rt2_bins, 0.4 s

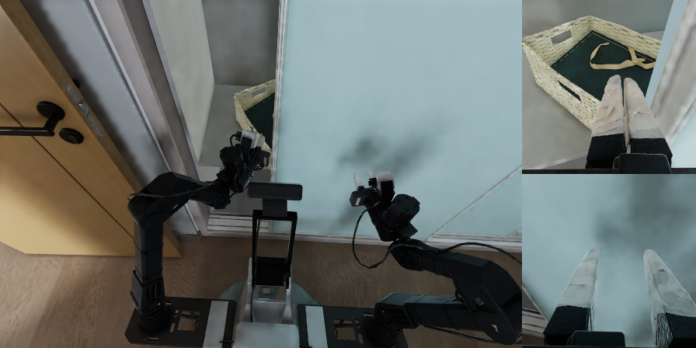R 320 -250 777, 97 18 -16, 18 -98 2, 31. L 446 45 770, 94 -34 -8, -34 -94 1, 0. Camera -142 21 1478, 54 2 -84, 5 -100 1

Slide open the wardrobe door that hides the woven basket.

0 150 161 130 131 122 133 230 128 94 127 129 129 115 255
